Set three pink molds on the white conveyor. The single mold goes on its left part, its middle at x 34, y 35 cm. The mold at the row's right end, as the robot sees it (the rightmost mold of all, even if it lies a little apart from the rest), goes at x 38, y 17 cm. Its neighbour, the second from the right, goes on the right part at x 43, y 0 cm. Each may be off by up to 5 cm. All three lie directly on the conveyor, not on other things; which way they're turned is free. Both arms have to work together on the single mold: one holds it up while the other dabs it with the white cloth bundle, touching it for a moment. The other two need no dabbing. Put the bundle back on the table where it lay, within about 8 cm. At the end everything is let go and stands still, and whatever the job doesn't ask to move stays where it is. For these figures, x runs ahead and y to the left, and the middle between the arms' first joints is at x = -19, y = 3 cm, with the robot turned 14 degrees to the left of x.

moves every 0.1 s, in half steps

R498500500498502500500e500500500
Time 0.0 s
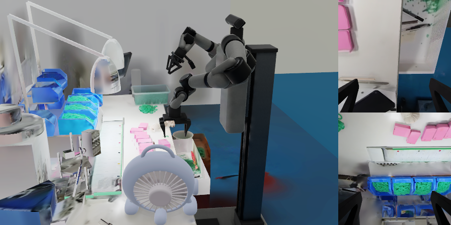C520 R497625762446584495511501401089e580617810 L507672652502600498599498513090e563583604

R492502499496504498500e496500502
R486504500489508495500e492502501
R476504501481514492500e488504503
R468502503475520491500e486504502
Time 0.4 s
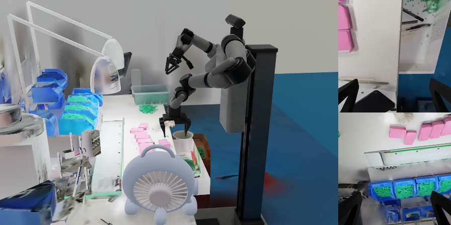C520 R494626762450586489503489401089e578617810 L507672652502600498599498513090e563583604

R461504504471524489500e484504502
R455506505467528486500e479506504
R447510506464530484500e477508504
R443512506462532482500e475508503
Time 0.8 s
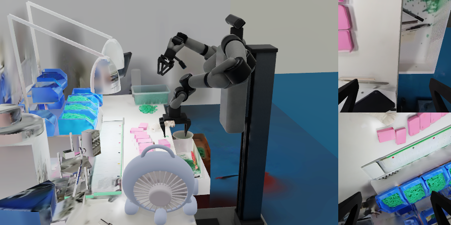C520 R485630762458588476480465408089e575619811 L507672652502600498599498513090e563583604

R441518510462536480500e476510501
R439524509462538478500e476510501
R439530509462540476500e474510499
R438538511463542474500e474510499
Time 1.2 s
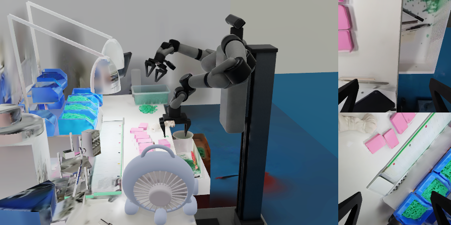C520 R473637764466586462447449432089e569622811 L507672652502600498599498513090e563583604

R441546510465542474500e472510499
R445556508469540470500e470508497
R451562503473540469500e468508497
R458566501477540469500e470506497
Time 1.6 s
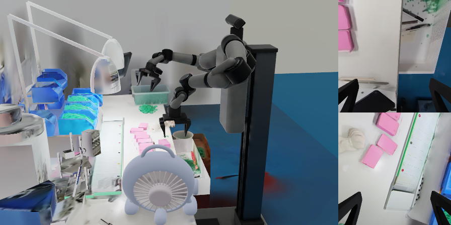C520 R464652764474583451419453464089e564624810 L507672652502600498599498513090e563583604

R466570498481536468500e470504495
R476576497486534466500e470504495
R485574494489532469500e475502493
R493572493495528471500e477502493
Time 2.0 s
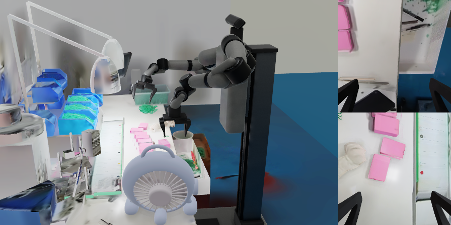C520 R461669761484583447404474490089e559626809 L507672652502600498599498513090e563583604

R501570492497524472500e477500493
R505562492499522474500e479498494
R506554497502520478500e482498496
R508546497504516482500e484498496
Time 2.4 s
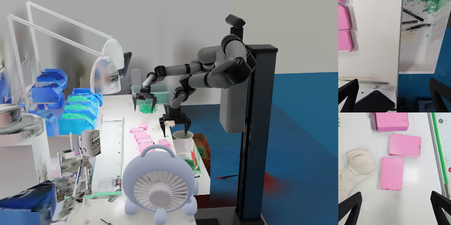C520 R464683758493585447400494504089e555626807 L507672652502600498599498513090e563583604

R508538499504512484500e486498497
R506526501505508490500e490498497
R501512506504504496500e494496499
R497502506e496496502
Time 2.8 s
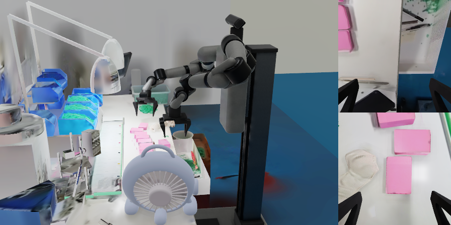C520 R466688757496586448400501509089e554626807 L507672652502600498599498513090e563583604

R497500506
R497500508
R497502508
R497502508
R497502508
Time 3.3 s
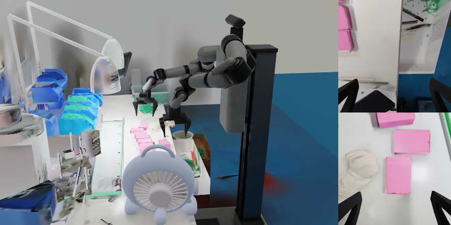C520 R466688757496586449400500509089e553626807 L507672652502600498599498513090e563583604

R499500506
R500500504
hold
R497514492500502500486
R496526485500504500486
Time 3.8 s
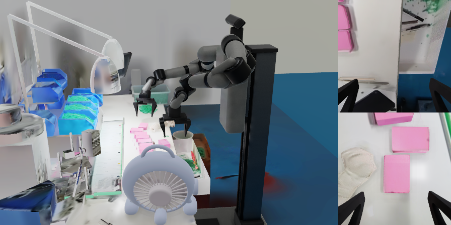C520 R465690757495586450400500510078e553627806 L507672652502600498599498513090e563583604

R496540477498504498486
R494548477500504500493
R494540485
R495530489
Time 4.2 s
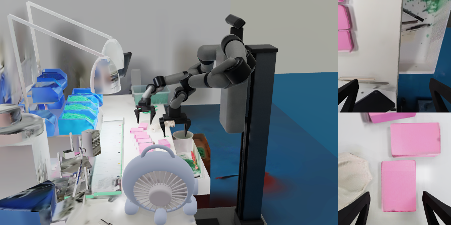C520 R465699754495587450401501513068e552632803 L507672652502600498599498513090e563583604

R494520497
R497514494
R498508496498500502463
R498502496498500502463
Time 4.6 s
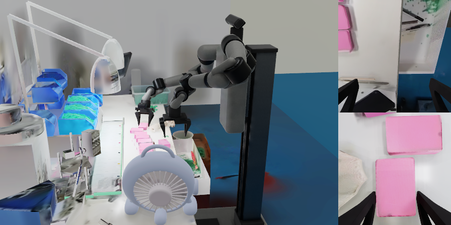C520 R464702754494587450401501513049e552633802 L507672652502600498599498513090e563583604

R500498496498498500478
R500498496498498500486
R502498496498498500487
R502498496498498500487
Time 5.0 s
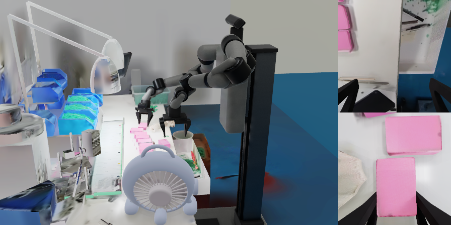C520 R464702754494587450401501513044e552633801 L507672652502600498599498513090e563583604

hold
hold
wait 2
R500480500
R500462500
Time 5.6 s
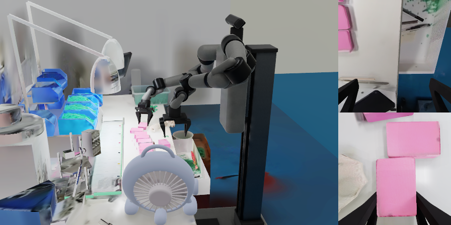C520 R464699753493586449401500512044e551633802 L507672652502600498599498513090e563583604

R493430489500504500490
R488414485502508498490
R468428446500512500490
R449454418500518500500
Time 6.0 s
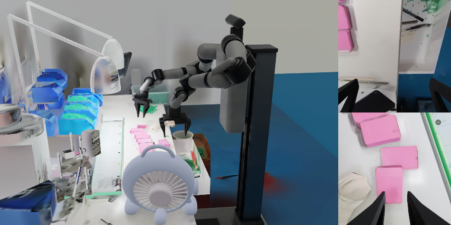C520 R460686746491586451402501520029e548630802 L507672652502600498599498513090e563583604

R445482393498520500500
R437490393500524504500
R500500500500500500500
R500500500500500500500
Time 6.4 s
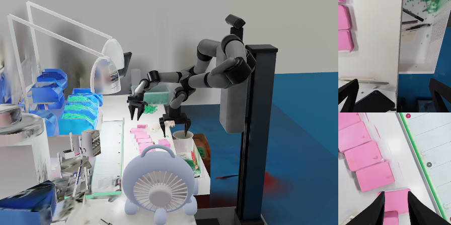C520 R454684733487586450404501527029e540635793 L507672652502600498599498513090e563583604

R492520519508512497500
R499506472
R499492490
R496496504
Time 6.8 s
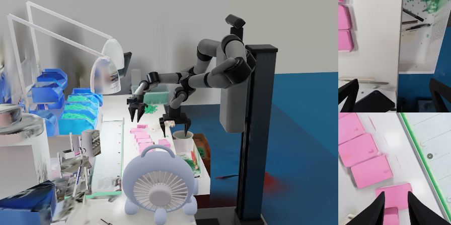C520 R454687732487586451404502529029e540635793 L507672652502600498599498513090e563583604

R495498506
R498498504
R504496517498498502511
R511498531496498502511
R524504555488492503527
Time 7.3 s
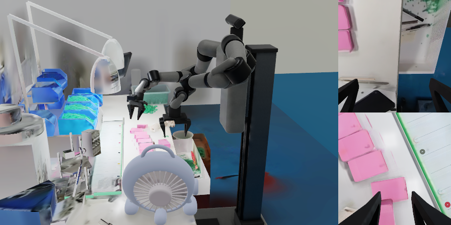C520 R453684736484584448404499528045e543635795 L507672652502600498599498513090e563583604

R541512565480486502522
R550518578480486502518
R555522572478484500508
R546522555484490496500
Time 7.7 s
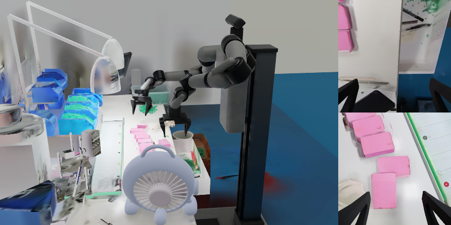C520 R459684751485574435402497520067e555635802 L507672652502600498599498513090e563583604

R534520542492494495500
R523508513494494497500
R511508507
R508508499
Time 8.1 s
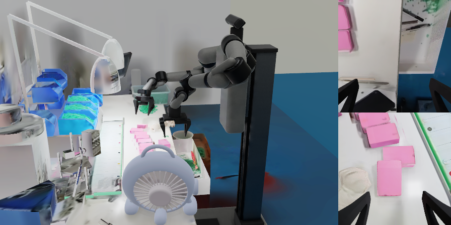C520 R462685755486573433402498518067e558635803 L507672652502600498599498513090e563583604

R508506497
R508506497
R508506497
R506504497
R504502498
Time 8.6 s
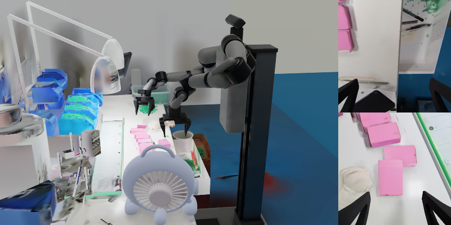C520 R463685755487573432402499518067e558635803 L507672652502600498599498513090e563583604

hold
hold
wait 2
R501512488
R503526476
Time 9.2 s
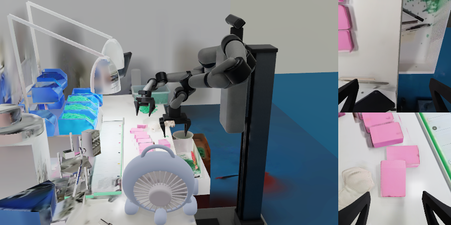C520 R464687753489572432401501516067e558636803 L507672652502600498599498513090e563583604

R501544470500502498500
R493550473
R490542485
R489532493
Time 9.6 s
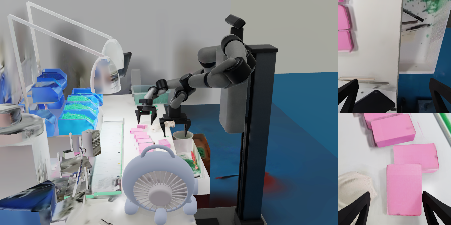C520 R466697748491572431401503517067e557639800 L507672652502600498599498513090e563583604

R486520500504504504500
R488516501
R492508501502502504463
R496502504502502504463
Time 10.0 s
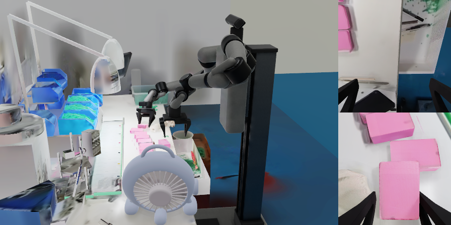C520 R465700748490572432402502517049e557640798 L507672652502600498599498513090e563583604

R496498502502500502478
R496500502502502502486
R494498503502502502486
R494498503502502502486
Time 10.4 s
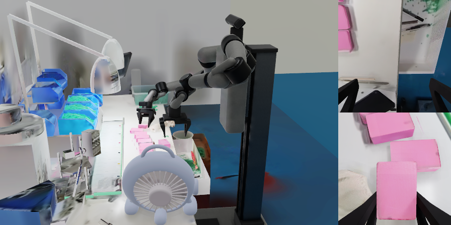C520 R465700748490572432402502517045e557640798 L507672652502600498599498513090e563583604

R494500501
R496500502
R496500504
hold
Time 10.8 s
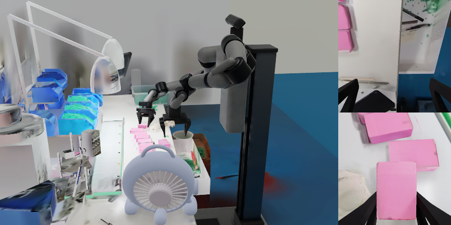C520 R465700748489573432402501518045e557640799 L507672652502600498599498513090e563583604

hold
R500480502
R500458502
R488424485502502500490
R481408472504506498490
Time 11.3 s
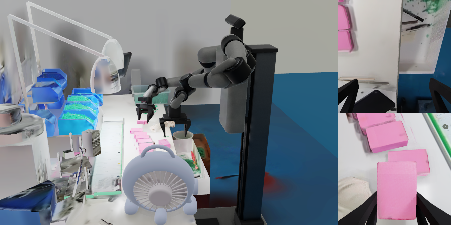C520 R464691746487574434402502520045e555638799 L507672652502600498599498513090e563583604

R457428431508508499490
R435460409512512499490
R430482388514516498490
R424486389514520498490
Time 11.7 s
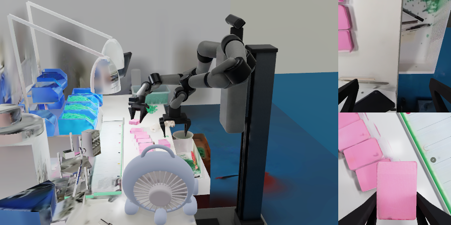C520 R454687728485582444405503530045e541637791 L507672652502600498599498513090e563583604

R418480388514520502490
R420482385514518500490
R426486381512516497490
R425486379512516497490
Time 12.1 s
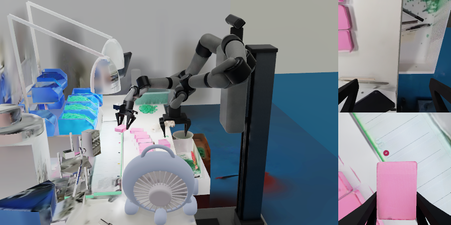C520 R439688708480588457410501544045e523636770 L507672652502600498599498513090e563583604

R437506395508512497490
R454528406504508496490
R476540441
R489538471
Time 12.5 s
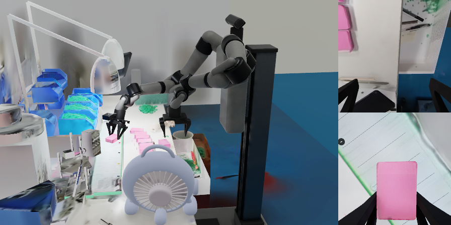C520 R431694692480590462412501548045e515633750 L507672652502600498599498513090e563583604

R490528495
R498524500
R500514498
R499502494
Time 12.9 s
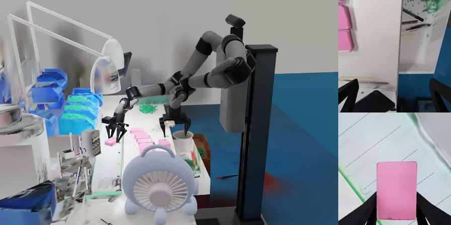C520 R430698694480590463413501549045e515633748 L507672652502600498599498513090e563583604

R498498496
hold
hold
R498500500500500500523
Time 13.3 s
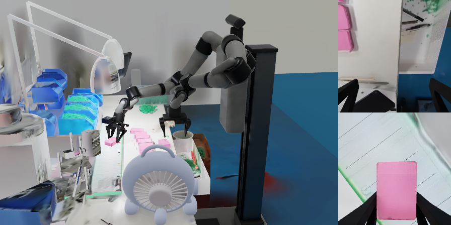C520 R430698693480590462413501549045e515633748 L507672652502600498599498513090e563583604

R498500500500500500523
R498500498500500500517
hold
hold
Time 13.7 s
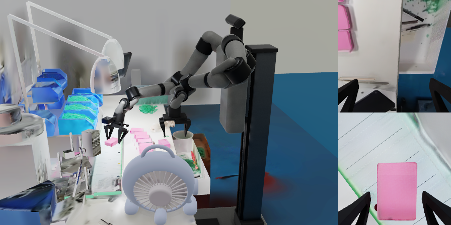C520 R430698693480590462413501549066e515633748 L507672652502600498599498513090e563583604

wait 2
R502480502
R502462502
R511434511500496500500
R523424529500492498500
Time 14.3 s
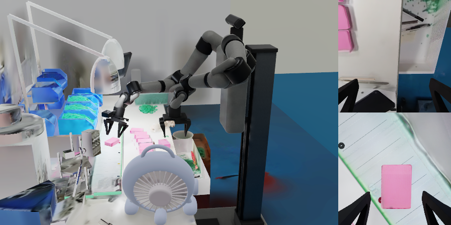C520 R431688693478590461412499548066e515632753 L507672652502600498599498513090e563583604

R537446566498486500506
R552474594498480500506
R568514614498476496512
R574532613497474494509
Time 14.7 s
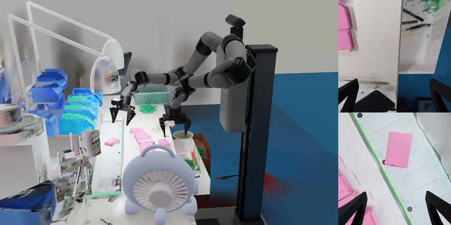C520 R438680707481588456407497536076e520631772 L507672652502600498599498513090e563583604

R570528612496474496513
R567520610496474496509
R565520602497478494506
R564522593499482494500
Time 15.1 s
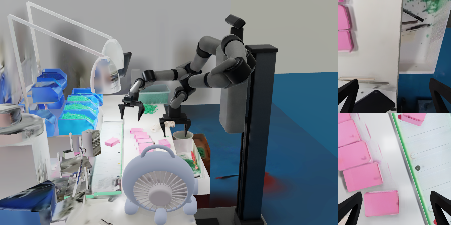C520 R450683732489586450402497518088e534629793 L507672652502600498599498513090e563583604

R553518566499488494500
R541516547499492494500
R526508521498494496500
R518506502
